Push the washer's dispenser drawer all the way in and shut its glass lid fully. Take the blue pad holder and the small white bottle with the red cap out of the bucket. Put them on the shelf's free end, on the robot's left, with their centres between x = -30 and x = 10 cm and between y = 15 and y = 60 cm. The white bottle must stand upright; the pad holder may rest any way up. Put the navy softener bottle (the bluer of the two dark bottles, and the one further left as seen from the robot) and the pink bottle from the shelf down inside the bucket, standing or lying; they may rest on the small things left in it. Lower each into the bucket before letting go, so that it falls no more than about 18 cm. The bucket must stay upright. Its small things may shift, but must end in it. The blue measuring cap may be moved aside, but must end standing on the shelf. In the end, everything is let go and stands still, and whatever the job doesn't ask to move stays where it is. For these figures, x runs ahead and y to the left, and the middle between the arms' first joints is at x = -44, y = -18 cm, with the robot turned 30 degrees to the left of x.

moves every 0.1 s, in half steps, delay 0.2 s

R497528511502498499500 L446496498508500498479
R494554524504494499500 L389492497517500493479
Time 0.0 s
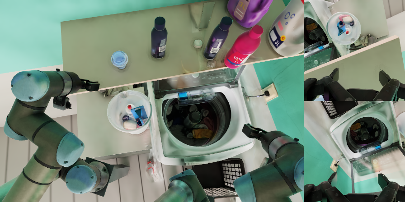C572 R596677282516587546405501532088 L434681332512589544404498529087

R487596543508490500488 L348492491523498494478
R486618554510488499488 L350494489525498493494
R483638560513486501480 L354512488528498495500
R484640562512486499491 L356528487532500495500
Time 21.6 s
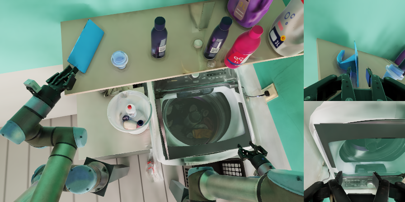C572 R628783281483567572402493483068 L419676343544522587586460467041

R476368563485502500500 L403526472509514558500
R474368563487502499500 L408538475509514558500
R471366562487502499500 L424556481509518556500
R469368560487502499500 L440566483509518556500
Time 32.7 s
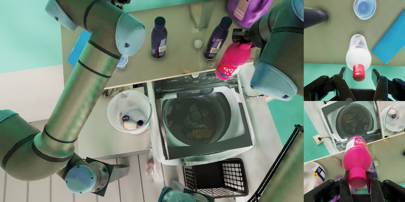C572 R571635340509592538401503517038 L464642387492591541401499483060

R401598450497510503490 L526436460500518500507
R403612464497510503490 L556458454498536501507
R407616469497510503490 L576486452498548501500
R410620475497508503490 L592504448498554499500
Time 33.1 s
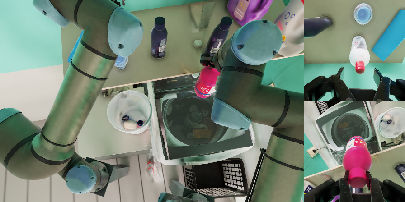C572 R552650329511593534403503523038 L468631381496591542400500491067

R413620478499508504490 L591506446499554498500
R413622484499508502490 L593508446499554498500
R413624486501508504490 L593508446502556499500
R412626491501508504490 L584510452502550499500
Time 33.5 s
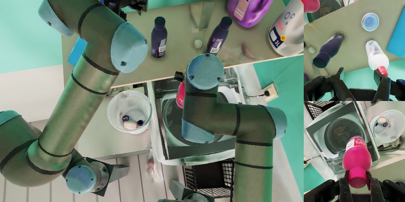C572 R537669325511594533404501528038 L481631373508591541402500519068

R415628492501508504490 L575510457500544500500
R415626498501508504490 L556510468500532500500
R417630500499508504490 L541508476500524500500
R417630506501508504490 L520508490500512500500
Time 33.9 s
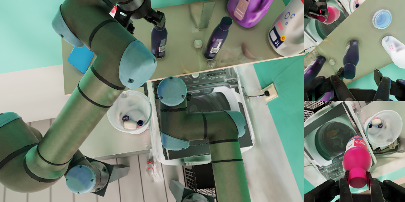C572 R521691323510594533406498533038 L497632364521591537413500549068

R419630507501508504490 L509502495
R419630514501510502490
R422630517501510502490
R424632525501510502490
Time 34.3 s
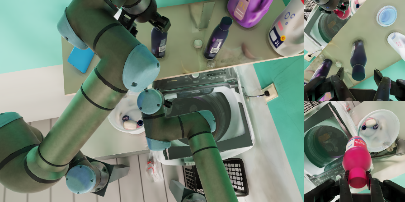C572 R506714324509594534407496538038 L502633361525591534419500558068

R427632528501510502490
R432634531500512500490
R438636531500512500490
R447640535501512498490
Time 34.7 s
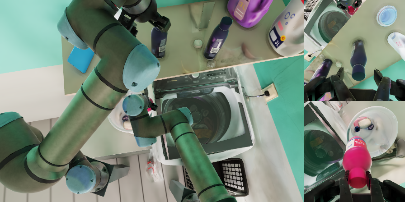C572 R491738328510593534410493543038 L502633361525591534419500558068

R454642535501510496490
R463646533500510494490
R469646531500510494490
R478650527502510491490
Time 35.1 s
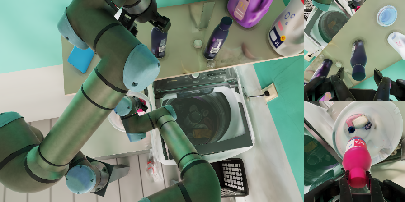C572 R480766335514593534414494551038 L502633361525591534419500558068

R482650526502510491490
R493646519502508491490
R496640516502508493490
R502620506500504494490
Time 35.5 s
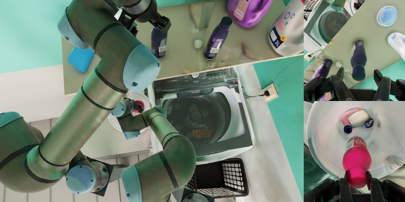C572 R476792340521592534417498556038 L502633361525591534419500558068

R501602504
R502572499
R502558499
R503530497
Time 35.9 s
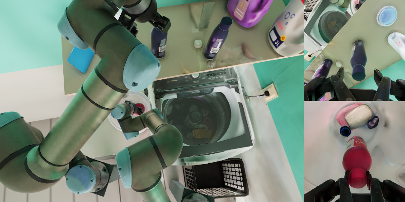C572 R475813342524591534418500558038 L502633361525591534419500558068

R503516497
R502502499
R502504499
R501504498
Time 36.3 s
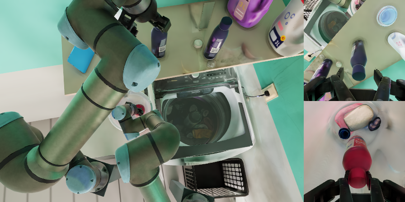C572 R475818342524591534418500558038 L502633361525591534419500558068

R503504497
R501502498
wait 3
R500500500500500500524 L509516518
R501500502500500500524 L518530537
R501500502500500500524 L524544543500498500492
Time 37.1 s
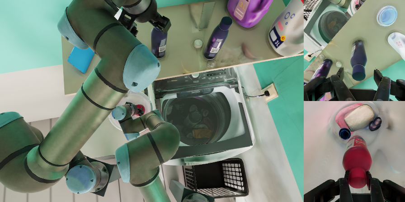C572 R475818342524591534418500558038 L502634361525591534419500558068

R501500502500500500518 L522544535500498500492
R494476491500500500506 L516536522500498500490
R487454483 L509528518
R493414467501492502500 L505516509500500500460
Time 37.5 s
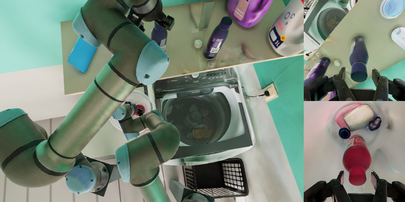C572 R475818342524591534418500558062 L506640367525591534419500558061

R506394459499484502500 L502508506500500500460
R548392456497474503500 L501500502500500500460
R583406461495468503500 L499500502500500500460
R614424463495466503500 L498488501500500500462
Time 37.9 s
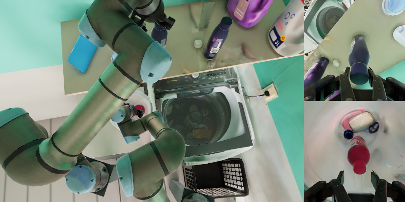C572 R476803336521591535415500552062 L507643369525591534418500558040

R616430462495466503500 L498474501500500500462
R622438461497468503500 L500468500500500500462
R622440461499468502500 L501472502
R623444458501468502500 L500484500
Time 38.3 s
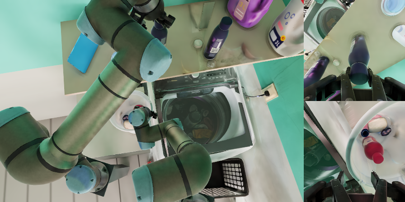C572 R492791330513593535407500536062 L507641369525591534418500558037

R623448458500468500500 L500492500
R625450456502468499500
R625450456502468501500
R624452454504470501500
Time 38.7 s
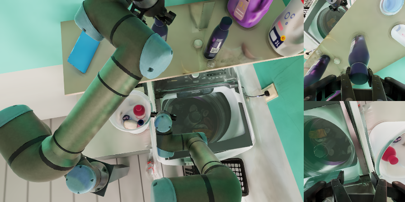C572 R518780321504593536401499513062 L507638369525591534418500558037

R622456454506470500500
R607464459508474498500
R591470463508478498500
R563478473506484498500
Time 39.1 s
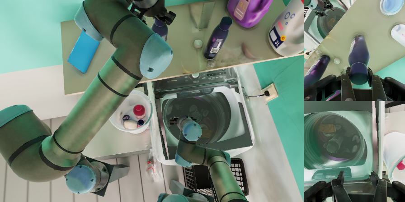C572 R541771313497592539400499494062 L507638369525591534418500558037

R546484479504488499500
R520492490
R507498496
hold
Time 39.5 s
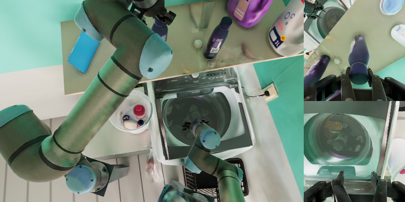C572 R552768308493591542401500484062 L507638369525591534418500558037

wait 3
L490484449495496495490
L482470395489492491490
L474470352482488488490
L472484352482486488490
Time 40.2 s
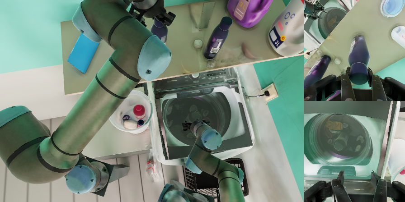C572 R553768308493591542401500483062 L506636365526591533418503557037

L468522359483484492490
L464550367484484494490
L464592396487484499490
L462612419492484502490
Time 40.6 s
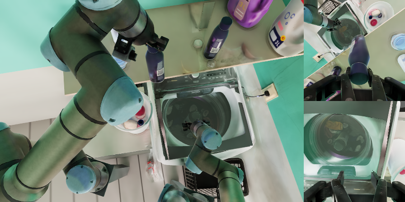C572 R553768308493591542401500483062 L502634341529592526414513549037

L463634448498484507490
L462638459498486507490
L464644473500486508490
L463644479502486508490
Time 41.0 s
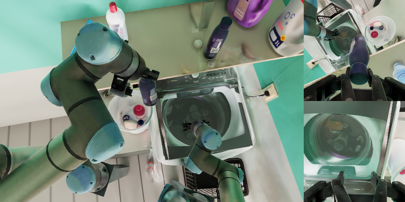C572 R553768308493591542401500483062 L494656324525594524409514538037

L463644487505486509490
L461646492505486509490
L460646498505486509490
L461646502505486509490
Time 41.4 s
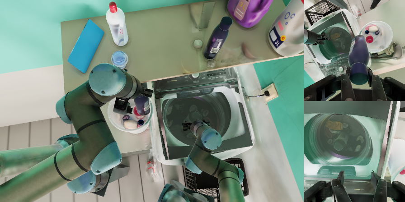C572 R553768308493591542401500483062 L487683320518595527405509530037

L460644507505486509490
L459644509505486509490
L455642516505486509490
L454642523505484509490
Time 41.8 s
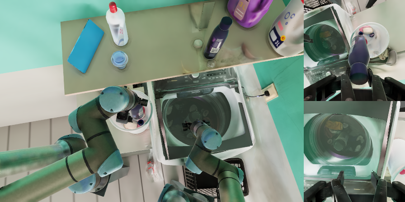C572 R553768308493591542401500483062 L480710320509595531402503522037

L452642530505484509490
L451642534505484509490
L448640539505484509490
L447638543503482510490
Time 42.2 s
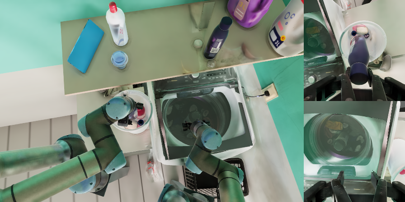C572 R553768308493591542401500483062 L471736325501594535401497512037

L448636545503482510490
L448636545504482507490
L452640544505484505490
L456642545505482503490
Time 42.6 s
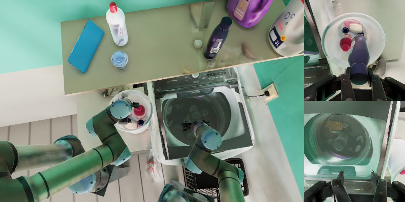C572 R553768308493591542401500483062 L463758332493593536400492502037

L472644543504484499490
L484644542504484493490
L501642533507486488490
L510638528507488486490
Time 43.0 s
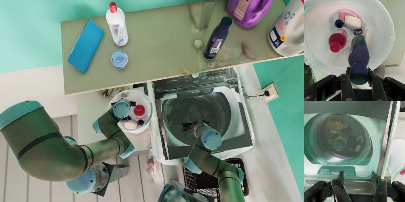C572 R553768308493591542401500483062 L456786341488591539401492490037

L512618515506494490490
L506600509
L500572500
L500556500
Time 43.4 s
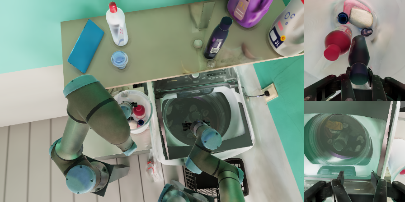C572 R553768308493591542401500483062 L457808346493591542401500484037

L498530501
L500514500
hold
hold
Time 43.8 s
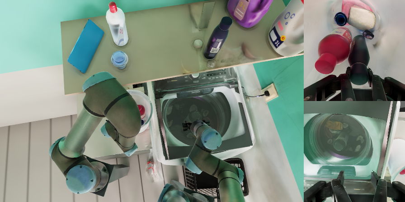C572 R553768308493591542401500483062 L457819346493591542401500484037

hold
hold
L498502501500500500523
L498500501500500500523
L500500500500500500523
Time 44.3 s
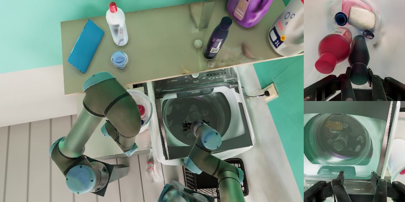C572 R553768308493591542401500483062 L457819346493591542401500484037

L500500500500500500519
L502482493500500500506
L503462489
L504434478
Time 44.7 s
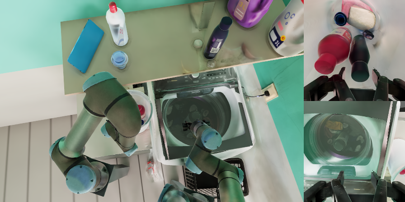C572 R553768308493591542401500483062 L457819346493591542401500484060

L503422472
L503420472
L504430476
L504450482
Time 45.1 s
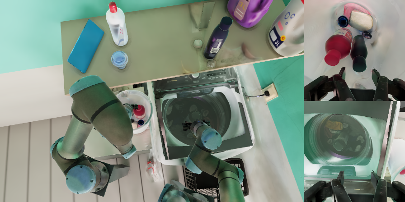C572 R553768308493591542401500483062 L458809343493591542401500484060

L502464485
L500484492
L499492496
hold
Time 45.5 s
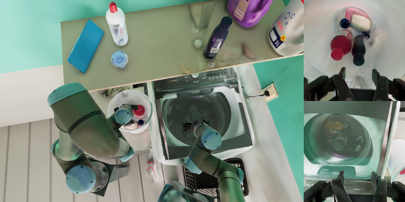C572 R553768308493591542401500483062 L459799339493591542401500484060

hold
hold
hold
hold
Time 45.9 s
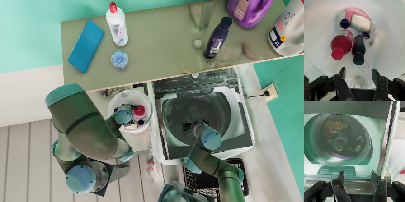C572 R553768308493591542401500483062 L459798339493591542401500484060

hold
hold
hold
hold
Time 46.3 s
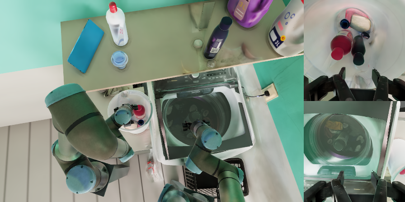C572 R553768308493591542401500483062 L459798339493591542401500484060

hold
hold
hold
hold
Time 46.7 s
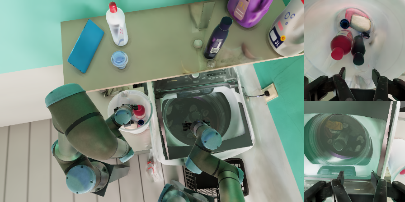C572 R553768308493591542401500483062 L459798339493591542401500484060

done
